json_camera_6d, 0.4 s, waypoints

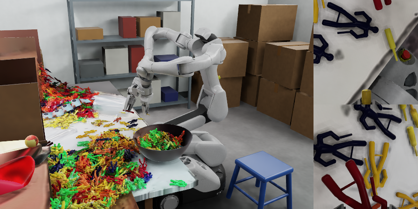R -211 35 2090, -37 92 -11, -42 -27 -87, 38. L -75 55 1996, -2 74 67, 44 -60 67, 7. Camera 833, 0 -94 -34
{"right": {"position": [-0.211, 0.035, 2.090], "rotation": [0.831, 0.274, -0.484, -0.415, -0.273, -0.868], "gripper": 0.038}, "left": {"position": [-0.075, 0.055, 1.996], "rotation": [-0.900, -0.308, 0.309, 0.436, -0.601, 0.670], "gripper": 0.007}}

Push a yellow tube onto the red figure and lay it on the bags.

{"right": {"position": [-0.186, 0.032, 2.082], "rotation": [0.844, 0.272, -0.462, -0.354, -0.365, -0.861], "gripper": 0.031}, "left": {"position": [-0.094, 0.045, 2.021], "rotation": [-0.927, -0.281, 0.248, 0.374, -0.637, 0.675], "gripper": 0.000}}
